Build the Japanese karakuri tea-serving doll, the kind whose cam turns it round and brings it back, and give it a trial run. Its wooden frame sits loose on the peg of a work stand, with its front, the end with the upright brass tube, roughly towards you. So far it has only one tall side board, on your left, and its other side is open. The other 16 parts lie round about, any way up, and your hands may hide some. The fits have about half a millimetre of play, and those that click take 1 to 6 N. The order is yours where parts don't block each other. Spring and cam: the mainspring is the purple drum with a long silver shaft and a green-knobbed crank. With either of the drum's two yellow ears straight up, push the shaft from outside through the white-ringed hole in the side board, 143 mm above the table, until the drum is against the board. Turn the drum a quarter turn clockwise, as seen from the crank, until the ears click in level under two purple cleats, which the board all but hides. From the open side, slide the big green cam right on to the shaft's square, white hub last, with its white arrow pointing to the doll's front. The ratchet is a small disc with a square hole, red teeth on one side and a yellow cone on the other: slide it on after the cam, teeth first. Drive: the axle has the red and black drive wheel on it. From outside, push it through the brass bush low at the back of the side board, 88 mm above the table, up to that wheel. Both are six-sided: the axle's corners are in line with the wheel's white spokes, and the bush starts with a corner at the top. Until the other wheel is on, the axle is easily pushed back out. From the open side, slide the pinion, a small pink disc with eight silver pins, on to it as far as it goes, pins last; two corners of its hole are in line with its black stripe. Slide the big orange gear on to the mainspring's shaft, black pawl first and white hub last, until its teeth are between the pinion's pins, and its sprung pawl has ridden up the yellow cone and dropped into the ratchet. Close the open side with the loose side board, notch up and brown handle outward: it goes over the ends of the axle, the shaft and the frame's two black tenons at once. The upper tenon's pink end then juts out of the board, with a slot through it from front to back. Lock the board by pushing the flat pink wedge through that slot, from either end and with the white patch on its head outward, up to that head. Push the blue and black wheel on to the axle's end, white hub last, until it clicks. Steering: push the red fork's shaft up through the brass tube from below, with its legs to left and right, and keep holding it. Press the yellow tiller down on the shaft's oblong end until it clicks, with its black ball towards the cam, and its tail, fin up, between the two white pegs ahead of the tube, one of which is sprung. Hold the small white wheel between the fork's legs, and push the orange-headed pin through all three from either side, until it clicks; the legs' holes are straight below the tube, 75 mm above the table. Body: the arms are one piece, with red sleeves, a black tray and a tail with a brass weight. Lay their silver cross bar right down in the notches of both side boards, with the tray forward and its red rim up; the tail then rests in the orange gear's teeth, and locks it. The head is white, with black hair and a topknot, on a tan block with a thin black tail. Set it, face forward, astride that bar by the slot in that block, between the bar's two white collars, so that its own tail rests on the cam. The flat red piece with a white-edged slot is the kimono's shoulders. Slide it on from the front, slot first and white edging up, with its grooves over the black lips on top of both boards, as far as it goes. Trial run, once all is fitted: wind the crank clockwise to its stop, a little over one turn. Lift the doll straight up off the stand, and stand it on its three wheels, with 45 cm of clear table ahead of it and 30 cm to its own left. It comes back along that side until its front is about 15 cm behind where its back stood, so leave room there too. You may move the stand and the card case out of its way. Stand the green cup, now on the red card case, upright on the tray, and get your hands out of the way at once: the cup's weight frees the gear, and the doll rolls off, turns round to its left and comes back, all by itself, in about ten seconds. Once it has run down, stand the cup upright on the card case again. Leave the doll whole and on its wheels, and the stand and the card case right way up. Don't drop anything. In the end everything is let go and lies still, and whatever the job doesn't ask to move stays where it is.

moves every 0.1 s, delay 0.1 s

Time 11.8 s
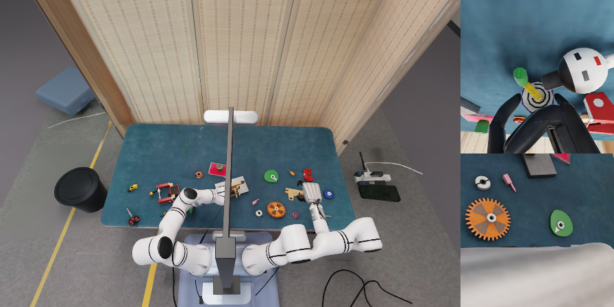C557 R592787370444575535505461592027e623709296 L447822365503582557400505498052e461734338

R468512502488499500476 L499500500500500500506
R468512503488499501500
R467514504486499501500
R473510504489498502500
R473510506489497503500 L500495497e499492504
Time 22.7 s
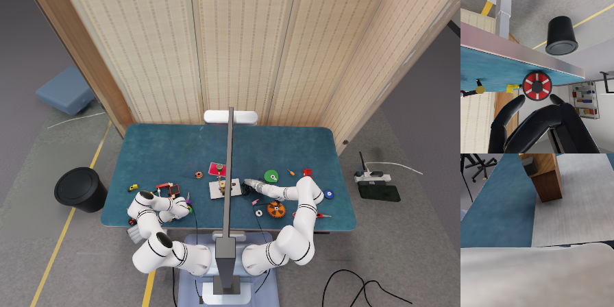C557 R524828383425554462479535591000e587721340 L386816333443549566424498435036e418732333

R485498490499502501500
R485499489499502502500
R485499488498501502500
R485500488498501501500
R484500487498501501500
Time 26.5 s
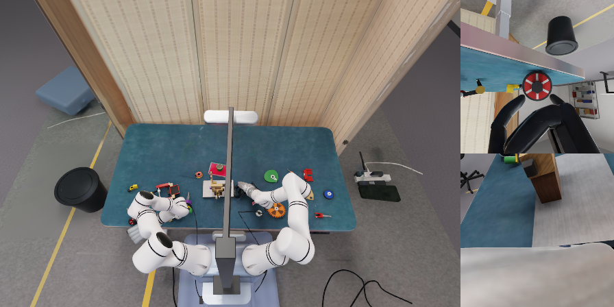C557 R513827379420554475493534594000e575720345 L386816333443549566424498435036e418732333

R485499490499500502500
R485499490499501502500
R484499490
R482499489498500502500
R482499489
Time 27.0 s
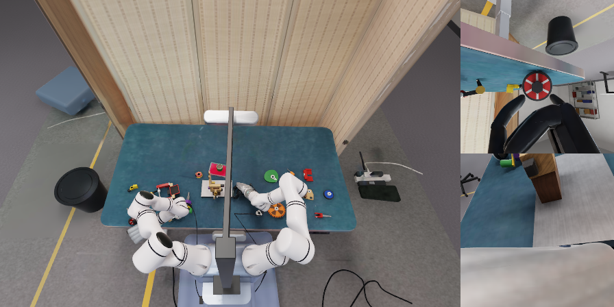C557 R510827378419554478498534594000e572721346 L386816333443549566424498435036e418732333

R485499490
R489499492
R490499493
R490499493
R490499493
R490499493
R490499493
R490499493
R502495494500499501500
R514491496
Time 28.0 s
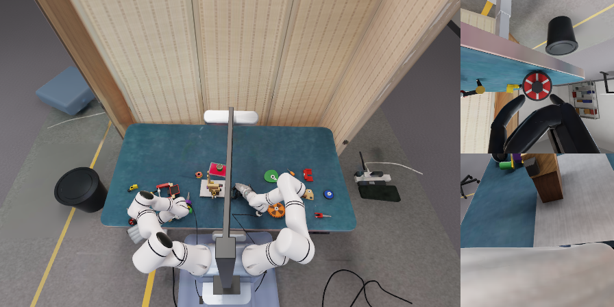C557 R509827377419554478497534594000e571721346 L386816333443549566424498435036e418732333

R526486501504500499500
R533484505507501497500
R523489501505501498500
R528484501508500497500
R537476501512500496500
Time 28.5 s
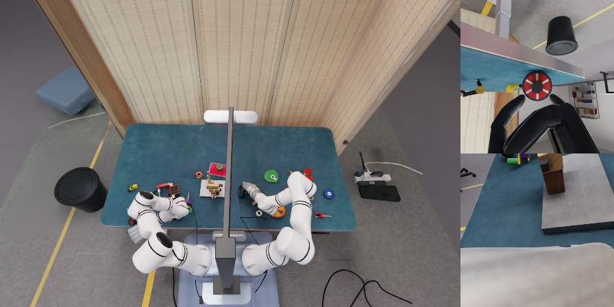C557 R521819377420558483497525597000e583716343 L386816333443549566424498435036e418732333

R546472502514501495500
R546470499515500495500
R547470499515500495500
R546470499515500495500
R546470500515500494500
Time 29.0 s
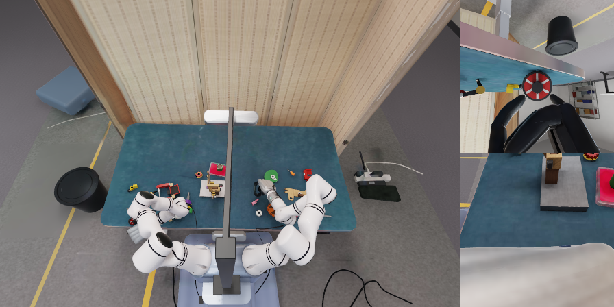C557 R545804377426567500498498600000e598711335 L386816333443549566424498435036e418732333

R546470500515500494500
R547470500515500495500
R547470499515500495500
R548470499515501494500
R548470500516501494500
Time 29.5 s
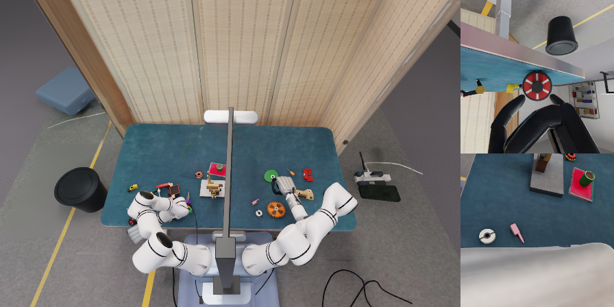C557 R565789376432571517496474596000e610706325 L386816333443549566424498435036e418732333

R548470501516500494500
R548470501516500494500
R530482500509500495500
R511495500502500497500
hold
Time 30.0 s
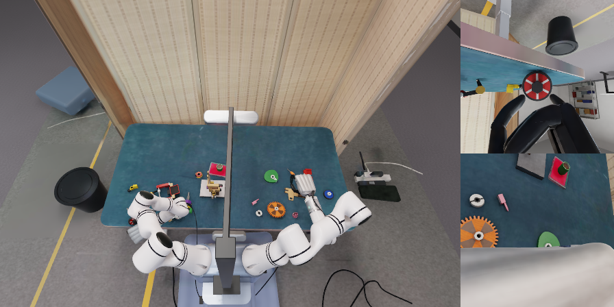C557 R584776376437571533493453588000e617703315 L386816333443549566424498435036e418732333

hold
hold
L495505506
L491508511
L492507510
L494506508
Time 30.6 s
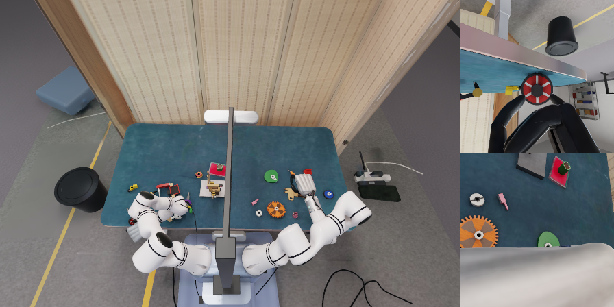C557 R584776376438571532493454588000e617703315 L383818336443549565424498435036e418733333

L495505508
L495504507
L496504506
L497503505
L497503505
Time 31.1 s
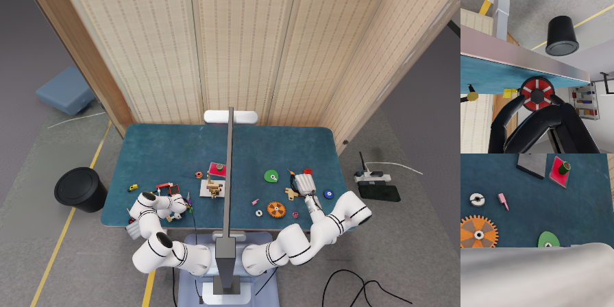C557 R584776376438571532493454588000e617703315 L381820339443549565424498435036e420734333

L497502504
L498501503
L500501501500501499488
L500500501500501499488
hold
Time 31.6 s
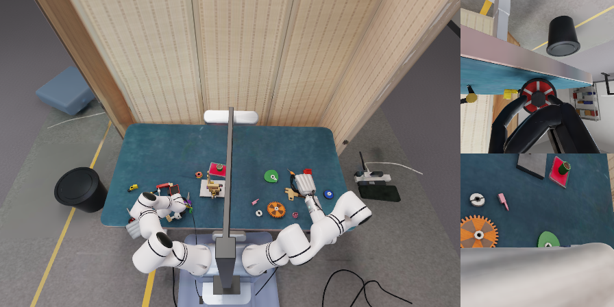C557 R584776376438571532493454588000e617703315 L380821340444550566424499435025e420734333

hold
hold
hold
L499502500500500500477
L498503501500500500477
L499503501500500500485
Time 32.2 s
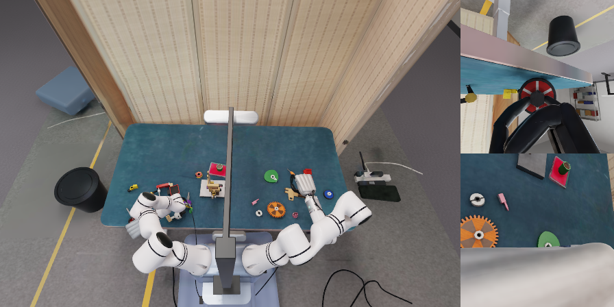C557 R584777376438571532493454588000e617703315 L379821340443549566424498435019e420734333

L501503500500500500485
L502503500500500499485
L503502500
L503502500
L503503500
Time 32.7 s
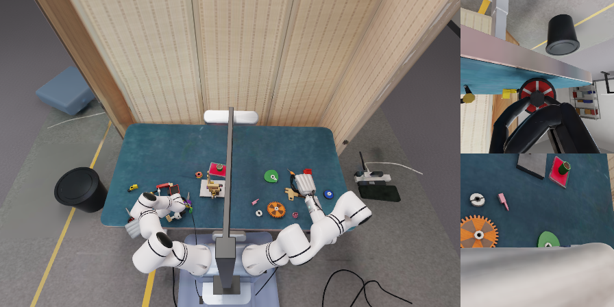C557 R584777376438571532493454588000e617703315 L379821340443549566424498435019e419733333

L502502500
L502502500
L502502500
L502502500
L503490500
L503478501
L503471506500504500490
L505472510500507501490
L511478515500512500490
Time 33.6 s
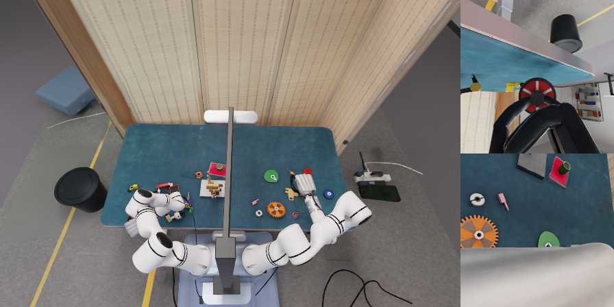C557 R584777376438571532493454588000e617703315 L381814341446550567422499438019e417728334

L514482519501515499490
L517486521501517499490
L519488523501519499490
L521489524501520499490
L520488524501519499490
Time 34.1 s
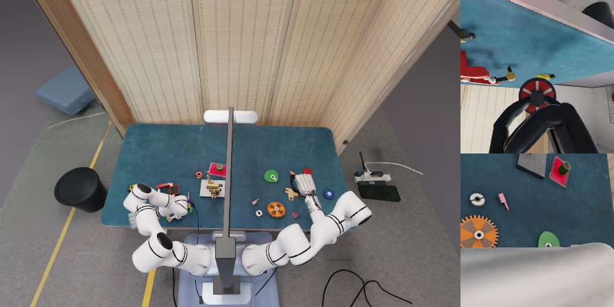C557 R584777376438571532493454588000e617703315 L390807351469551581407503463019e417721337

L520488524501519499490e501493502
L520489524501519499490e500493502
L520490523501519499490
L520490523502519499490
L521491523502519498490
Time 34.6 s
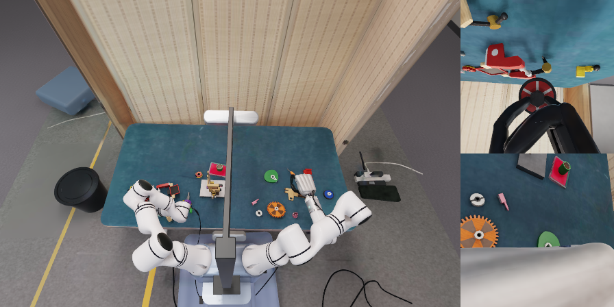C557 R584777376438571532493454588000e617703315 L401803362500550587400506497019e418717339

L522492522502519498490
L523493522503519497490
L524495521503519497490
L523495521503519497490
L524496521503519497490
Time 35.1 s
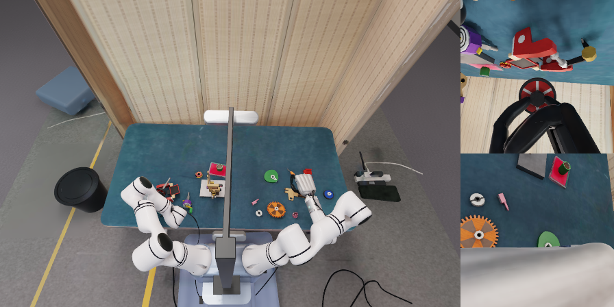C557 R584777376438571532493454588000e617703315 L414801373533546583406511531019e419713340

L523496520503519497490
L524496520503518497490
L522496519504518497490
L522497519504519497490e490495495
L517500515504518498490e488497493
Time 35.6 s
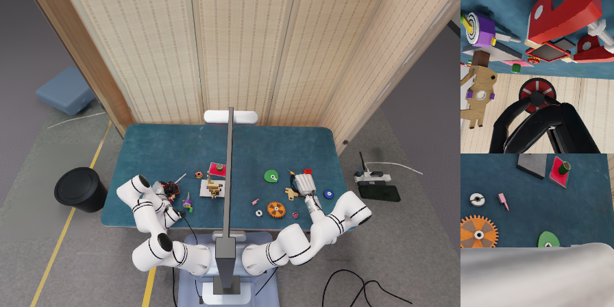C557 R584777376438571532493454588000e617703315 L428800383565539566426514565019e416709339

L514501513504518498490
L513503510504518499490
L511503509505518499490
L511505507505518499490
L511506506505519500490
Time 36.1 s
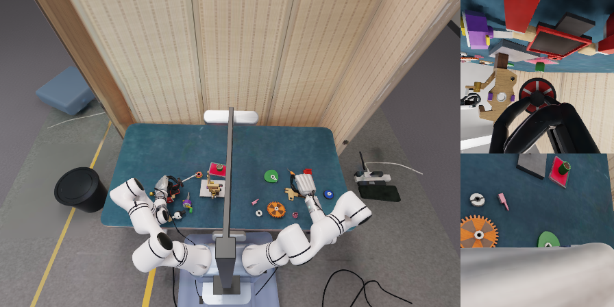C557 R584777376438571532493454588000e617703315 L436802388583532545449512585019e412710336

L512506506505519499490
L512507506505519499490
L511506505504517500490
L509505504504514500490
L507504504504512500490
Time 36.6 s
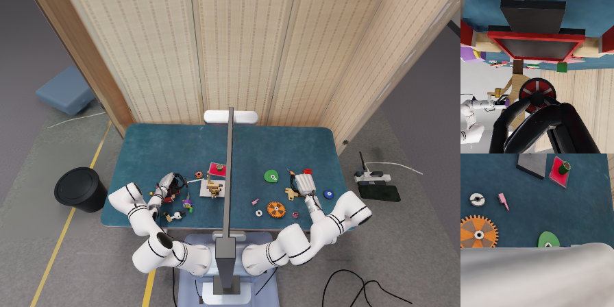C557 R584777376438571532493454588000e617703315 L443805391595527517481505598019e410715334

L504503502502507501490
L504501502502506500490
L506501503502507499490
L505502504502508500490
L506502503502508500490
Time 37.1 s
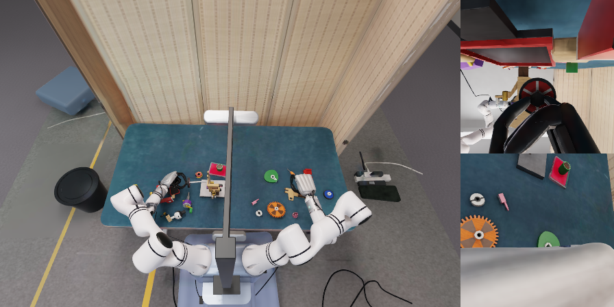C557 R584777376438571532493454588000e617703315 L445807392596526504495502600019e411719334

L505502502503507500490
L503501501502504500490
hold
L500498501
L500498501
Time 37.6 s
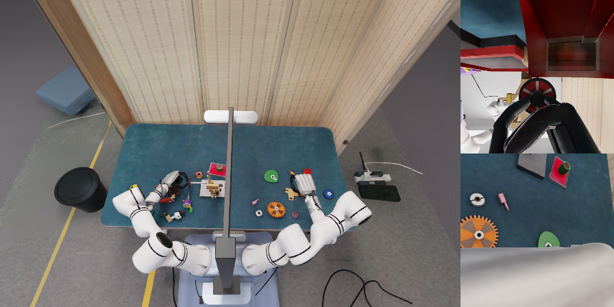C557 R584777376438571532493454588000e617703315 L446808392596526499501500600019e411721333

L500498500
hold
hold
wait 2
L502498500
L504497500500501499490
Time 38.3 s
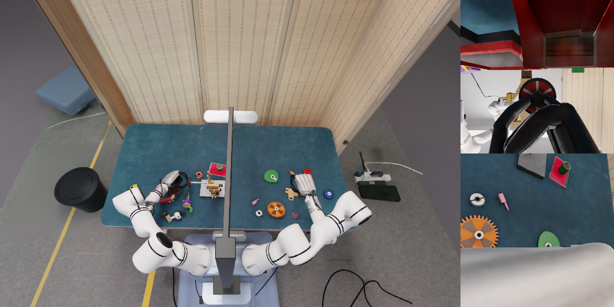C557 R584777376438571532493454588000e617703315 L446808392596526499501500600019e411721333

L506496502
L507498502
L507499501
L508499501
L509499501
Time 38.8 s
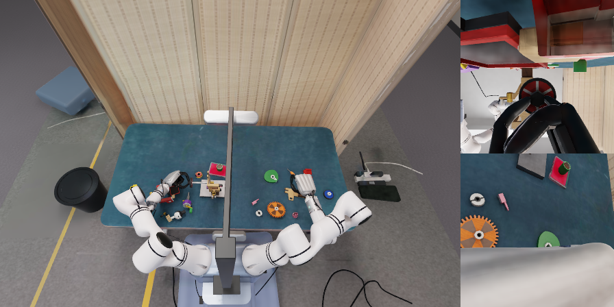C557 R584777376438571532493454588000e617703315 L448807392597526498502500600019e412721334

L509499501
L509499500
L510499500
L509499500
L509500500
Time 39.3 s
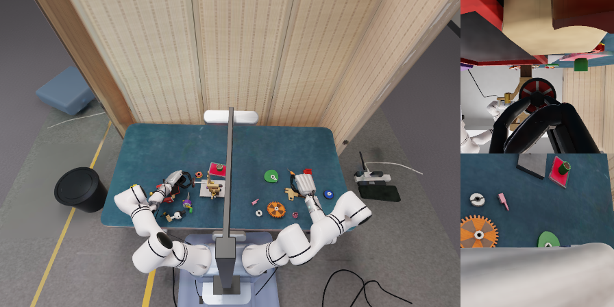C557 R584777376438571532493454588000e617703315 L452807392597526499502499600019e413720335

L510500500
L510500500
L509500500
L510500500
L509500500
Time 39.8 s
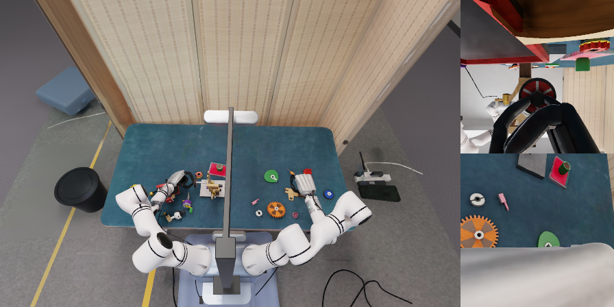C557 R584777376438571532493454588000e617703315 L455807392597526499502499600019e414720336

L509500500
L509500500
L509500500
L508500500
L509499500
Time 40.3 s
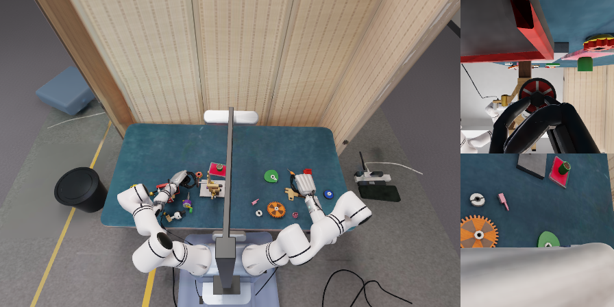C557 R584777376438571532493454588000e617703315 L458807392597526499502499600019e416720336

L509499500
L510500500
L510500500
L509500500
L509500499
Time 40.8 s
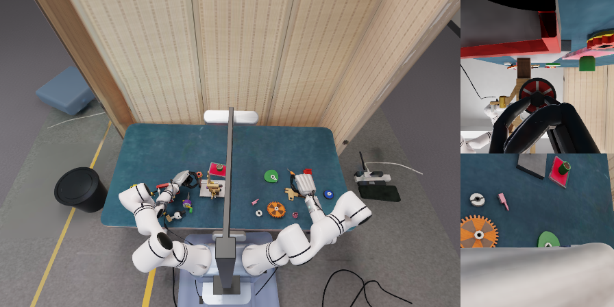C557 R584777376438571532493454588000e617703315 L461807392597526498502499600019e417720337

L509500499
L509499500
L510499500
L510500499
L512499499
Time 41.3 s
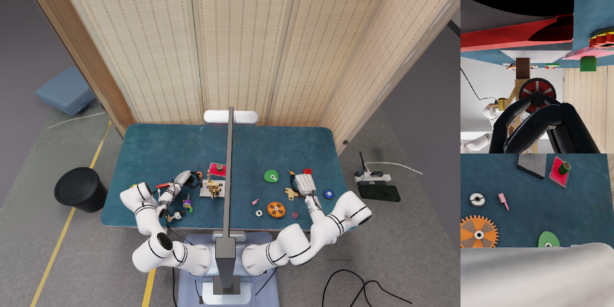C557 R584777376438571532493454588000e617703315 L463807392596526499501499600019e418720338

L500500500500500500490
hold
hold
hold
hold
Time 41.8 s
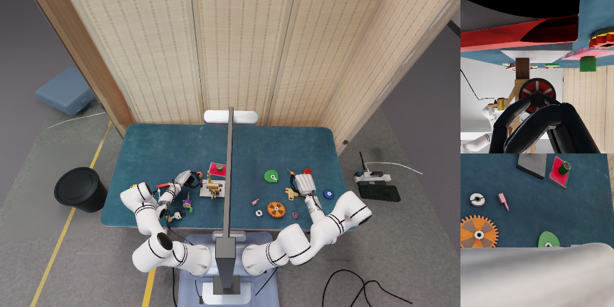C557 R584777376438571532493454588000e617703315 L463807392596526499501499600019e418720338

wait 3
L498500500
L499500500
L501499499500501500490
L502500500
L503500500
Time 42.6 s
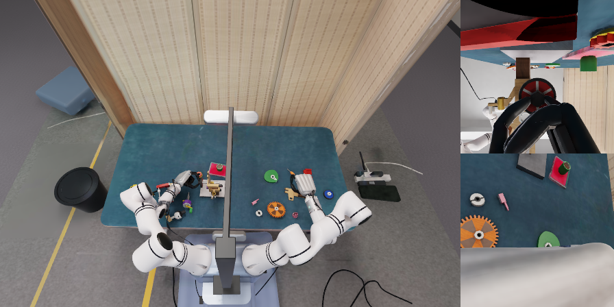C557 R584777376438571532493454588000e617703315 L463807392596526499501499600019e418720338

L505500500
L505500500
L506500499
L505500499
L507500500
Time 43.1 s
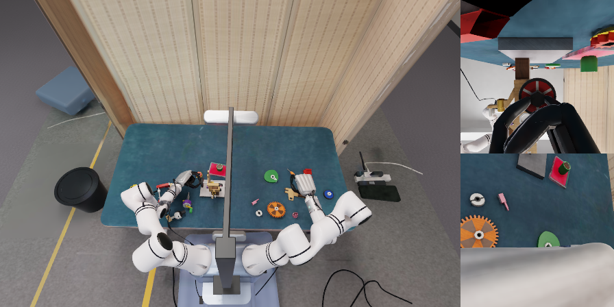C557 R584777376438571532493454588000e617703315 L464807392596527499502499600019e419720338

L508500500
L509500499
L509500499
L508499499
L508499499
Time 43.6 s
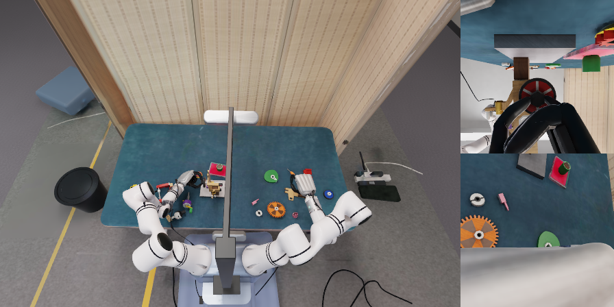C557 R584777376438571532493454588000e617703315 L468807392596527499502499600019e420720339

L508500499
L508500499
L508500499
L509500499
L508499499
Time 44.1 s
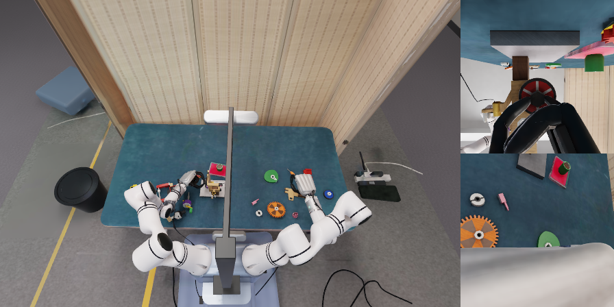C557 R584777376438571532493454588000e617703315 L470807392596527499502499600019e421720339

L508499499
L508500500
L508500500
L505500499
L503499499
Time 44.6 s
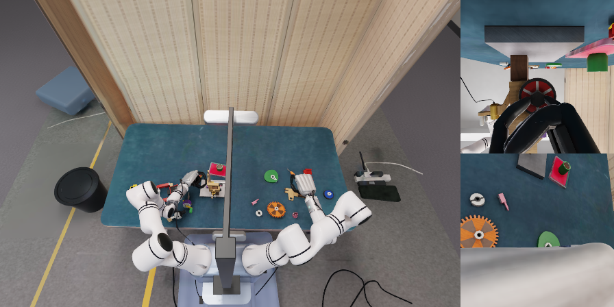C557 R584777376438571532493454588000e617703315 L473807393596527499502499600019e423721340

L503499499
L503499499
L503499499
L503499499
L503499499
L503500499
L501499499500500499516
L500499499500500499516
L499498499500500500512
L497499500500500500505
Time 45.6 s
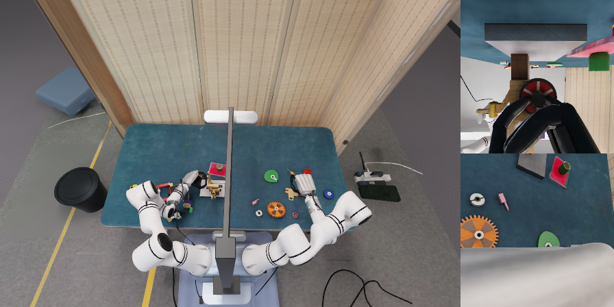C557 R584777376438571532493454588000e617703315 L473807392596526498502500600025e423720340

L497499501501499500510
L497500501501499501509
L497500501500499500506
hold
L498500501
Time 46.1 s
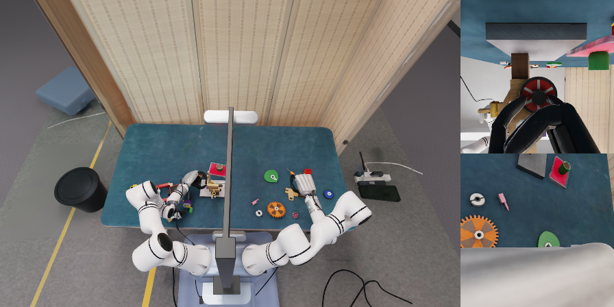C557 R584777376438571532493454588000e617703315 L473807392597526499502499600032e422720340

L498500501
L492499501
L487497501
L482496500500501501500
L480495499501502501500
L479496497504503503525
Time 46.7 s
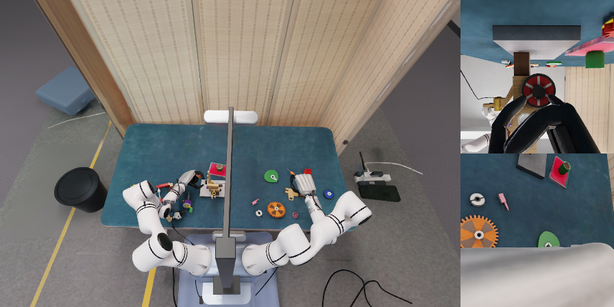C557 R584777376438571532493454588000e617703315 L468805392597526498502499600032e420719339

L480497496505505505525
L485499493507507507513
L488499492510509508505
L492501489511511508500
L493502488511511509500
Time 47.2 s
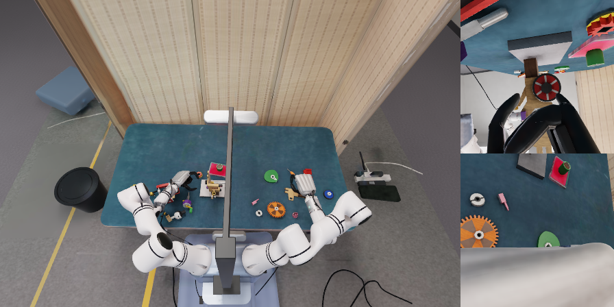C557 R584777376438571532493454588000e617703315 L459804388591540489518485597053e415720336

L495503487511511510500
L495502487511512509500
L495502487510512509500
L494503488511511510500
L495502488511511509500
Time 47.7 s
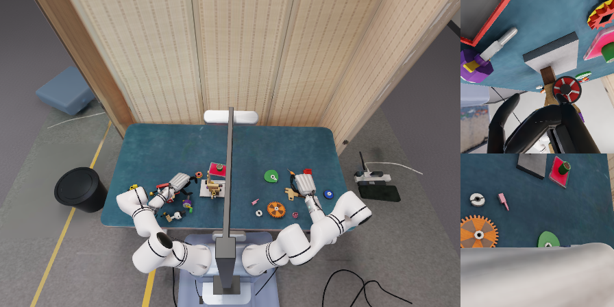C557 R584777376438571532493454588000e617703315 L456805383580557482539472588053e414723334

L495502488511511509500
L494502490511511510500
L494502490511510510500
L494502490511510510500
L494502490510510510500
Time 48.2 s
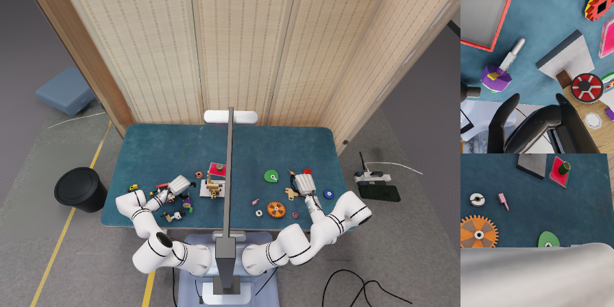C557 R584777376438571532493454588000e617703315 L452807378564575482561465571053e412725333

L494501491511510510500
L494501490511510510500e494500496
L494502490511510511500e494499496
L493501492511510511500
L494501492511510510500
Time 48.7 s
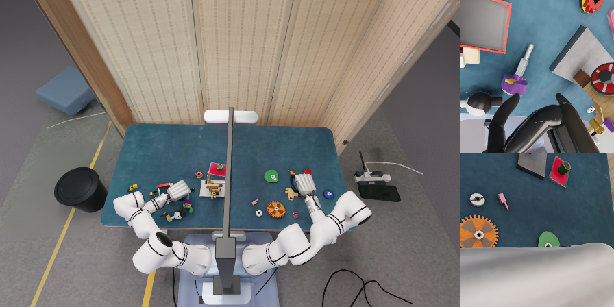C557 R584777376438571532493454588000e617703315 L449808373544589490580466550053e411726331

L494503490510510510500
L496504490510510510500
L498504490510510510500
L499505490510510509500
L501505489509511509500
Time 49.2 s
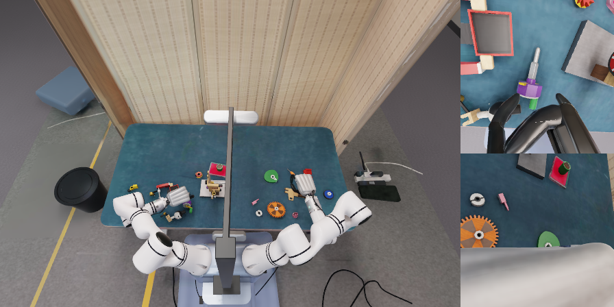C557 R584777376438571532493454588000e617703315 L446809368523597505594476526053e411726331

L500505490509510509500
L501504492508508508500
L501503493505507506500
L501503493505507506500
L500504493507507507500
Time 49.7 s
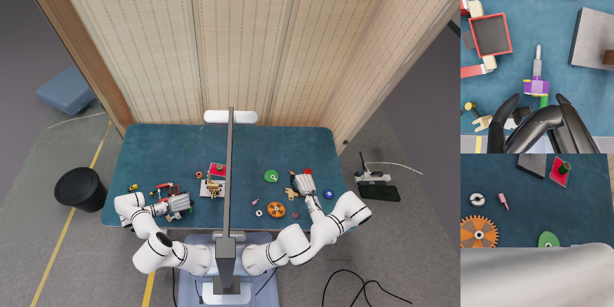C557 R584777376438571532493454588000e617703315 L446811365511598517599488508053e411726331

L501504492506507506500
L501503495502504503500
L501501498
hold
hold
